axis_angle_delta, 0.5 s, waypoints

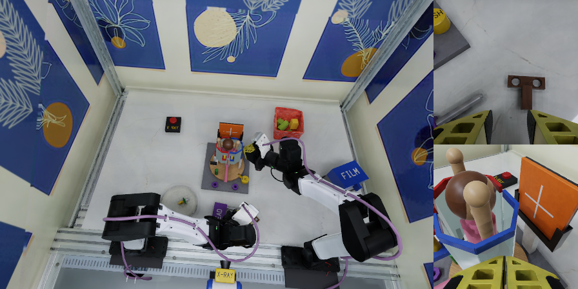R 346 -55 162, 51 78 -35, 84 -55 1, 0. L 116 -66 54, 56 -46 -69, -64 -77 -2, 28. Camera -119 40 946, 52 2 -85, 7 -100 2

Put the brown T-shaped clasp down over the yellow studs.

right position: 0.0 0.0 0.0
left position: -1.5 -0.8 -1.1; rotation: 0.00 0.51 -0.86 3.9; gripper: 2.9
